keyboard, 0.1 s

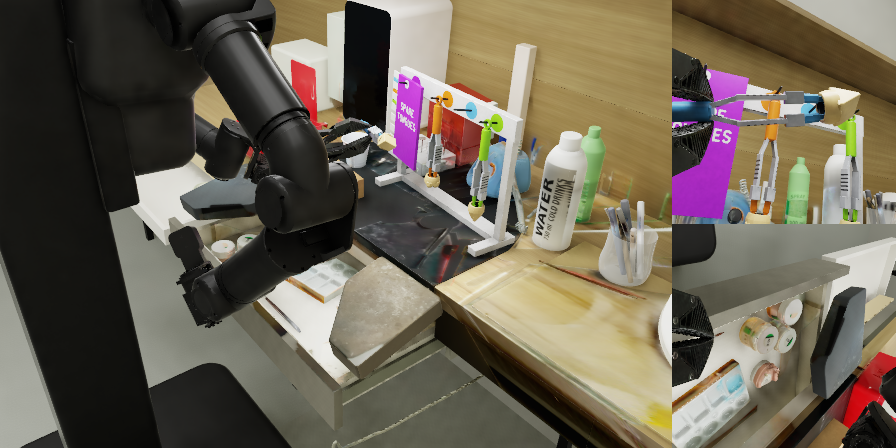R -222 780 1070, 4 47 88, 90 -39 17, 0. L 67 555 1305, 94 -34 6, 35 93 -8, 18. Camera 737, -1 52 85, 100 1 0

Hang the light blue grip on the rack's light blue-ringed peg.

R> a1 f11 s4 i1 e1 j4 L> d4 r1 s4 i4 j1 x18
